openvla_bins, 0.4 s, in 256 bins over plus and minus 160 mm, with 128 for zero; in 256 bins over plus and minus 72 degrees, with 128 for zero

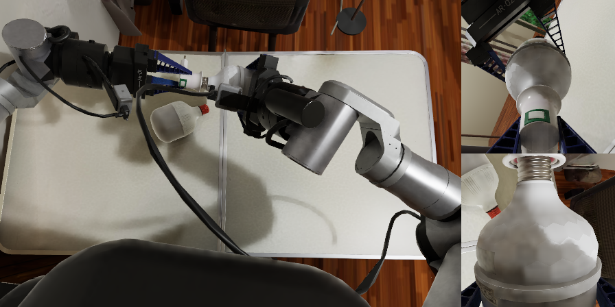R 29 -139 667, -42 -35 84, 20 -94 -29, 94. L -94 -156 639, 96 12 25, -28 58 77, 33. Camera 858, 0 -19 -98

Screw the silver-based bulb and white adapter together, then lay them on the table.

128 128 128 128 128 128 132 133 128 129 128 128 128 0
